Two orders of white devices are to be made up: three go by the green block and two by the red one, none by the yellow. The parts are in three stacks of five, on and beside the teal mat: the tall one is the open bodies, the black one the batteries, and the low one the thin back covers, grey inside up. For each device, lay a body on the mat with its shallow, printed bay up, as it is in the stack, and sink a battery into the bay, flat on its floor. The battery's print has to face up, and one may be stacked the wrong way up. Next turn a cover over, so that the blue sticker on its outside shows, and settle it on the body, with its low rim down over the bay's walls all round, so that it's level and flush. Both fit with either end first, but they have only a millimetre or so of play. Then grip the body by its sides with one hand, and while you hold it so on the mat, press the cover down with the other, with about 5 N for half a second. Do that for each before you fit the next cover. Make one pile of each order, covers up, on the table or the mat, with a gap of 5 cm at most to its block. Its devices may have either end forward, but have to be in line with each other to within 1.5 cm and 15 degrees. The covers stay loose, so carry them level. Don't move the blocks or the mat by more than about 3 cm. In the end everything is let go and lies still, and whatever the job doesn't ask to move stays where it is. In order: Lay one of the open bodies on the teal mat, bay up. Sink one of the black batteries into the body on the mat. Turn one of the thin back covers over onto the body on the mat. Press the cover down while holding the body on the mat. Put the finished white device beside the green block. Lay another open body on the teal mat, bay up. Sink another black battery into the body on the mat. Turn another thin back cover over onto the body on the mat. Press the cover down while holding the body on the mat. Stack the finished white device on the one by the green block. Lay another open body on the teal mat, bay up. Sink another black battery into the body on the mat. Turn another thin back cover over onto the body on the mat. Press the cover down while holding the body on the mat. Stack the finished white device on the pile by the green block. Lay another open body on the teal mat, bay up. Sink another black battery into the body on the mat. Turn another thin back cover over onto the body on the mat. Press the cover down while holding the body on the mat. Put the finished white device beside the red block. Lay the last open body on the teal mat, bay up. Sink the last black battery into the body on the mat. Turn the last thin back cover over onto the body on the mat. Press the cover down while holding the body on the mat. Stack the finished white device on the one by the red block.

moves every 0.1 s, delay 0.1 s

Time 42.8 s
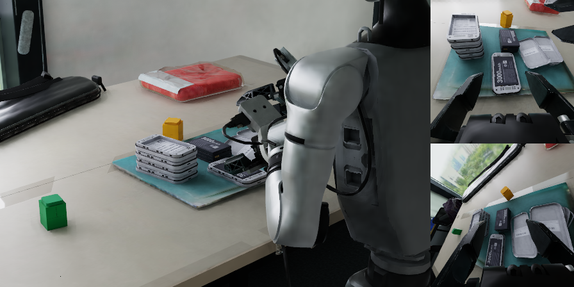C521 R511617585415543531551555566069e584614555 L509627558453549573577484561072e523618484

R500509497512499481500 L489482501518503482500
R500509498512500481500 L488482501518502482500
R500509498513500481500 L488482501518502483500
R499510498513500481500 L487482500518502483500
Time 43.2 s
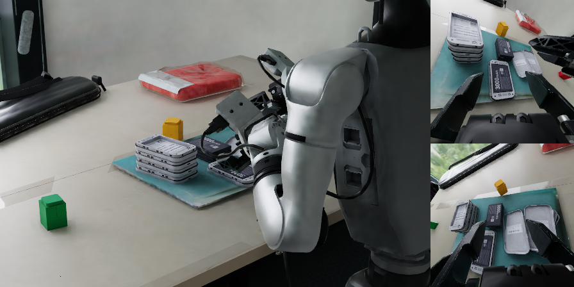C521 R511620584426556538561532573069e580613558 L506621558465541584573456552072e521617478

R499510497512499481500 L487483500518503483500
R499510498512499481500 L487484500517503483500
R500509498512500481500 L486484499517502483500
R500509498511500483500 L487485499516502484500
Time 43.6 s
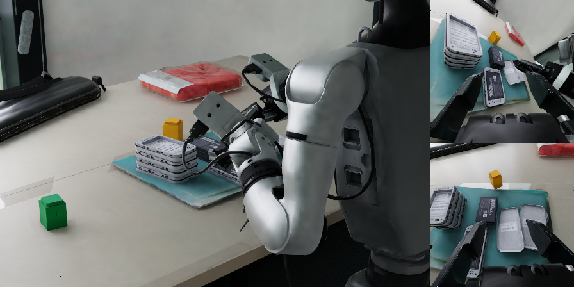C521 R511623584439564546564506576069e575611559 L503615558476529593564433537072e520616474

R500506498508500488500 L489489499512501488500
R500505499507500490500 L491491499509501491500
R499503499506500491500 L492492498508501492500
R498503500507500491500 L491491498509501491500
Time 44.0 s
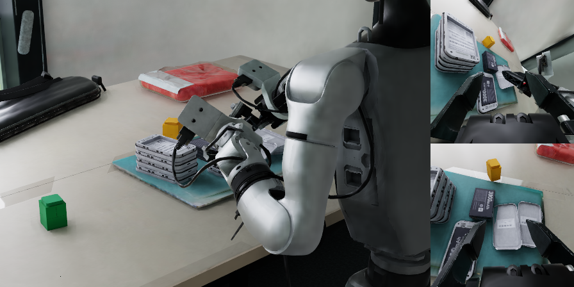C521 R512625584450568553564488576069e571610559 L500612558482518597555420525072e520616474

R498502500505499493500 L492493498507500492500
R499504500505499494500 L492493498506500493500
R499505500504500494500 L492492499507500493500
R499503500504500496500 L493494499505500495500
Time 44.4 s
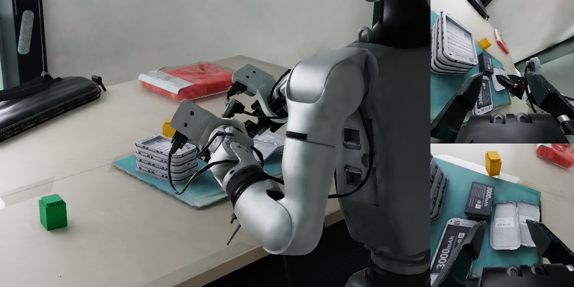C521 R512627583455570556561478576069e569609559 L499610558484512598548414518072e520616473

R498501500 L495496499503500497500
R498498500 L497497499
R498498500 L497497499
R498498500 L497497499
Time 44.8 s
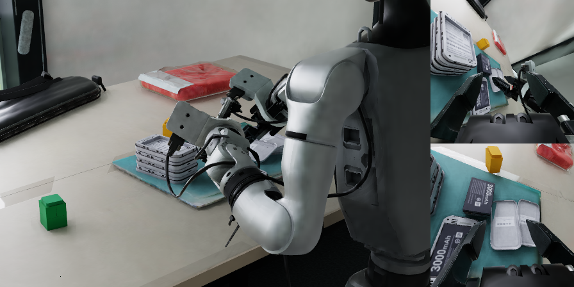C521 R512628583457570558560475576069e568609559 L498609558485509598545412515072e520616473

R498498501 L497497499
R498498501 L497498499
R499499500 L498499499
R499499500
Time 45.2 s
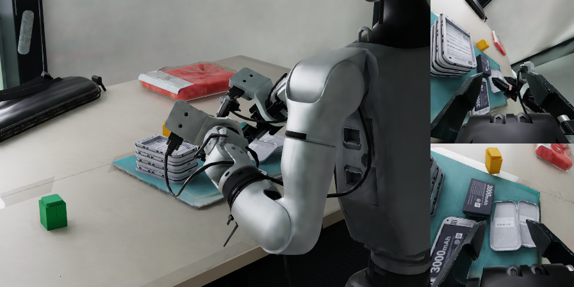C521 R512628584457569558560474575069e568609559 L497608558485509599545412514072e519616473

hold
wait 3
R501505501
R502509501501499499500
R502512500
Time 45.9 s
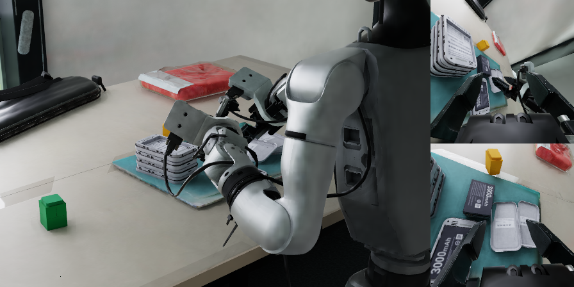C521 R511628583456569558560475576069e568609559 L497608558485509598545412515072e519616473

R503509501501500498500
R502508501
R502509501
R502510501
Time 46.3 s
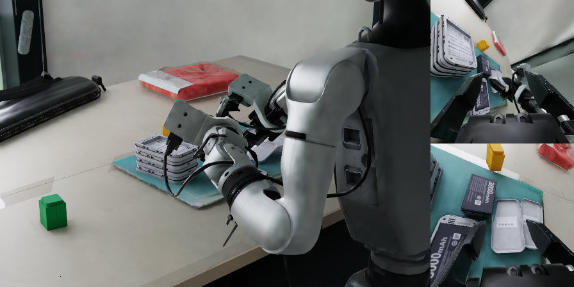C521 R511631583457569558560473576069e569609559 L497608558485509598545412515072e519616473

R503510502
R503508501
R503506501
R502504501
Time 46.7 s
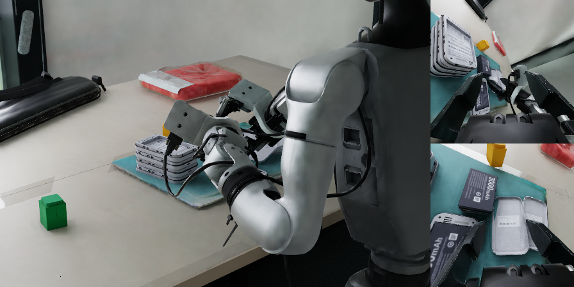C521 R511633583457569558560473576069e570610559 L497608558485509598545412515072e519616473

R502503501
R503503501
R502502501
R502502501
